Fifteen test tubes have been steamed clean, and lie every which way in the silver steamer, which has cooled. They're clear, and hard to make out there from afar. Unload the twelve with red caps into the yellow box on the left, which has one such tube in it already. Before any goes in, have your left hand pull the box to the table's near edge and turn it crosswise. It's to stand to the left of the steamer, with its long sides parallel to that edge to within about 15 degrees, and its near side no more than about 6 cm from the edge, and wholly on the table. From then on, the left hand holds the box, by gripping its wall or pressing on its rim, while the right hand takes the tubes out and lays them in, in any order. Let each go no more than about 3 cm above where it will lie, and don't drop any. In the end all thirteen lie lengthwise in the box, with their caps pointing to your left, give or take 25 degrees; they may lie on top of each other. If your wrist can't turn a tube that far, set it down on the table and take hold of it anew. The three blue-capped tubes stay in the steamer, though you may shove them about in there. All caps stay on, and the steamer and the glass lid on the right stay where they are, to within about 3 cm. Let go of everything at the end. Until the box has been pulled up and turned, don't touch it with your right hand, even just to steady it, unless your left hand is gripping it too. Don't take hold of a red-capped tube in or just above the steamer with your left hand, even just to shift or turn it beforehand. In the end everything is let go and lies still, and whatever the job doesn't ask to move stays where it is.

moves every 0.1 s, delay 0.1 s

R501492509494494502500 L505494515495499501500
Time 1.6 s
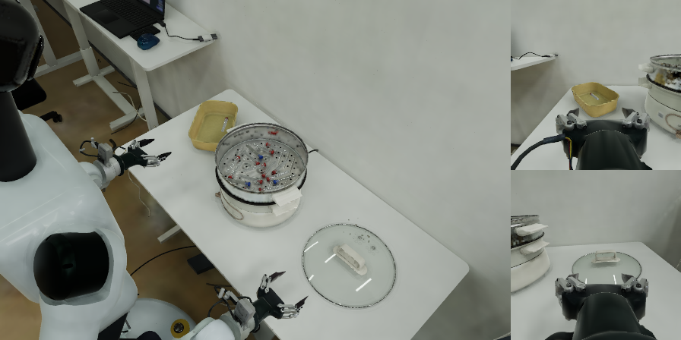C549 R530763371570532563564510424092e413708268 L420755496564526573574504433091e315715375

R501484518488489503500 L510489531491498501500
R506464533484479502500 L517474547490497500500e509525557
R505458542481472504500 L517476551488497501500e514525570
R509448546482468502500 L516477546490498502500
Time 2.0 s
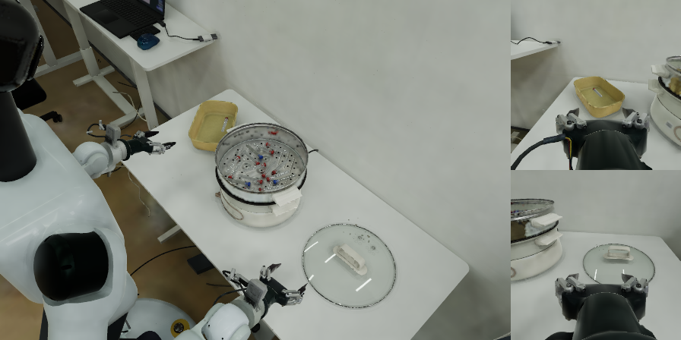C549 R529759379552551568578503438092e429704264 L424754507560540569577495436091e318721389

R509447547484466501500 L513482539491497501500
R509456541487470499500e613443508 L509489532492497501500e492496567
R511464533490476497500e594440514 L507492528494497502500
R506475524491480497460 L507497527492498504500
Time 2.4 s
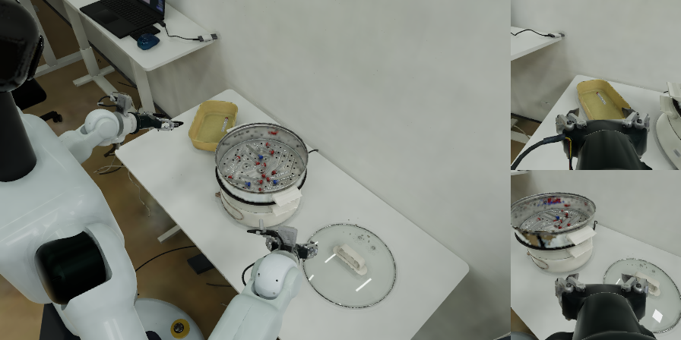C549 R529742398518567572597499477092e470691265 L429747521557550565580487441091e322724414

R506478521493484498460 L510498528490497503500e489471578
R505480521495486498460e538474522 L508496537490496505500
R505481520496487497468 L509500537487496506500
R504482521496488497480 L509501540487495506460e517462572
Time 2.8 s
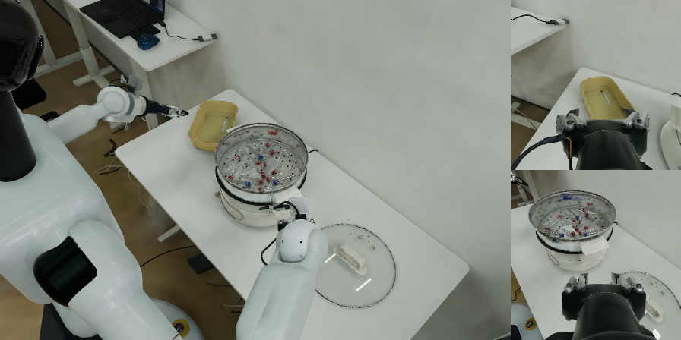C549 R528735406502573568600497501046e490678273 L432747532551564558583481447091e319714444

R502482522496489497490e528481525 L507503542487494507460e522459566
R502481523496488496500 L506507537487493507460
R502481524495487495500 L505507536488493507480
R498482529494486494500 L506510529488494507491e530464541
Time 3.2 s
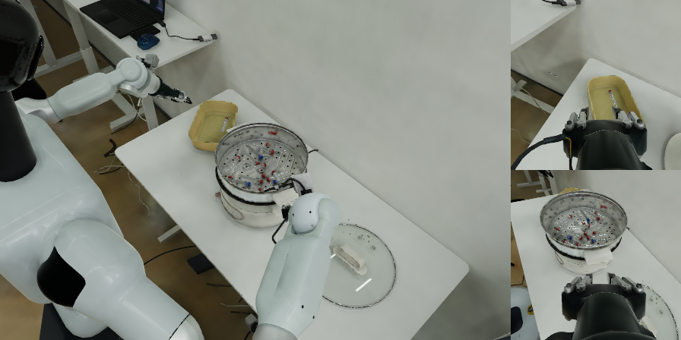C549 R528730414493578562598494519032e500671283 L436749545541578547588479458046e328700468

R497481532493486493500 L502510531489493508500e530461538
R495480535492485492500 L502510527490494507500
R495481537490485491500 L502511524491494506500
R490484542487483489500 L502512519491494506500
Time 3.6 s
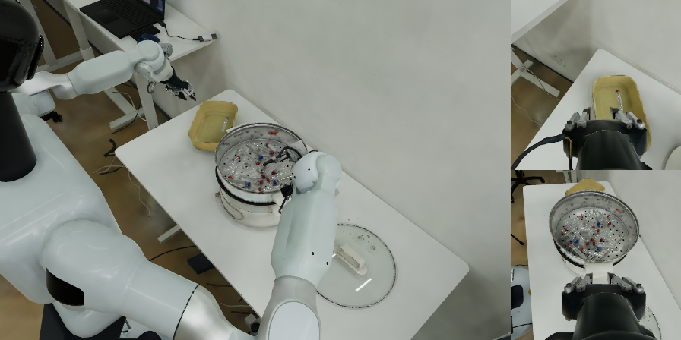C549 R525725426488585550591490539032e511660300 L438754554530589536593481469041e340687481

R488485546484482487500 L502513516492495506500e531466521
R487489543485484487500 L500511515493495506500
R488494539486487488500 L498511513494495506500
R493498521491493493500 L499507508497497504500
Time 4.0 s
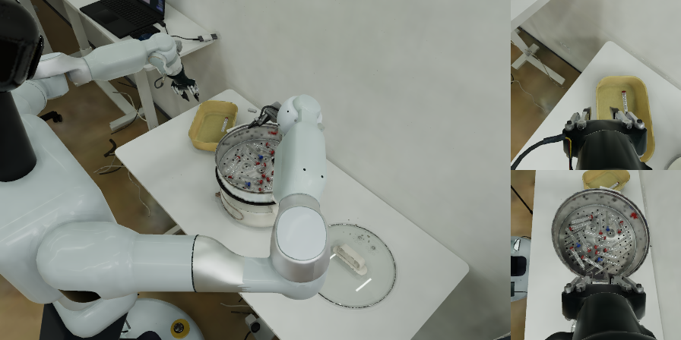C549 R520721441493595529579488560032e517643327 L440759558521594526596485477041e352676488

R497498510497497497500 L498502506e508490504
R502500500 L499500502e501494502
L499499501
L499499502
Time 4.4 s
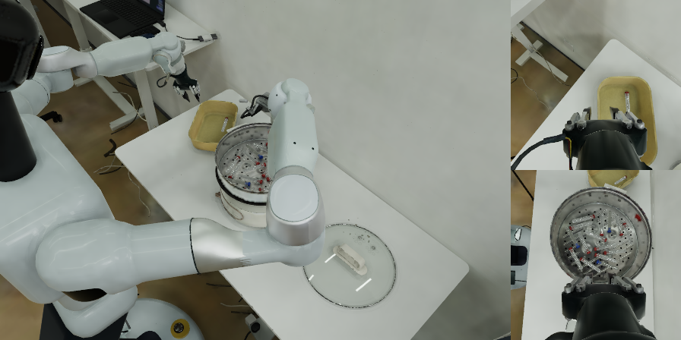C549 R519721445495597524575488564032e516637337 L440760559518595525597487479041e356672490

hold
hold
hold
hold
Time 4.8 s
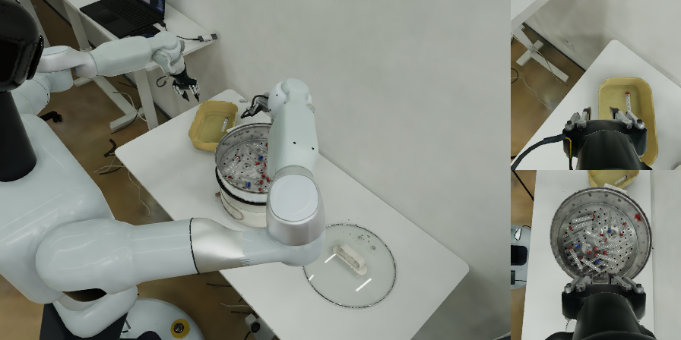C549 R519721445496597524575488565032e516637337 L439760560518595525597487479041e357672490

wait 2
L503518504
L506536509
L504546508
L501544509
L499532509
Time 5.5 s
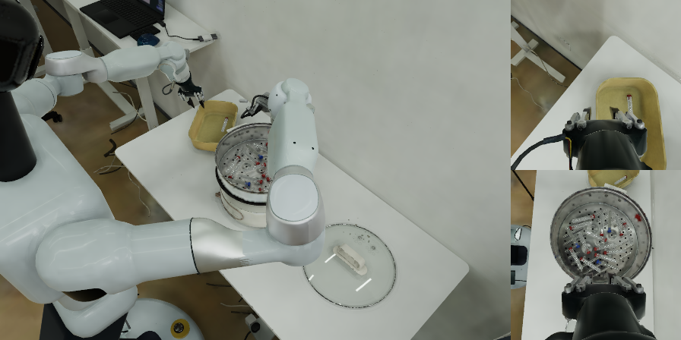C549 R519721445496597524575488565032e516637337 L443773562520595525597486478041e364675489

L498522508
L498509506500498501460
L497503502500499501460
L499500501500500500472
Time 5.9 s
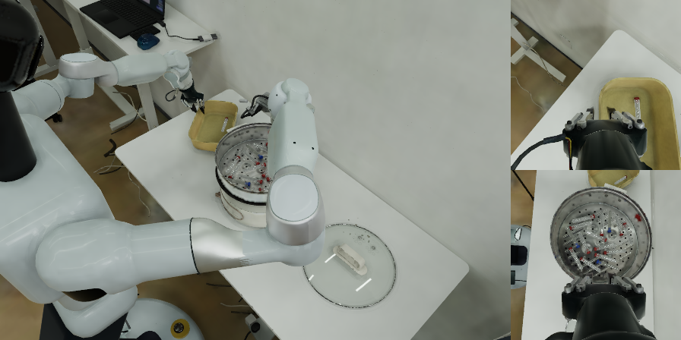C549 R519721445496597524575488565032e516637337 L443781564518595524597487480019e372676488

L499500501500500500492
hold
hold
hold
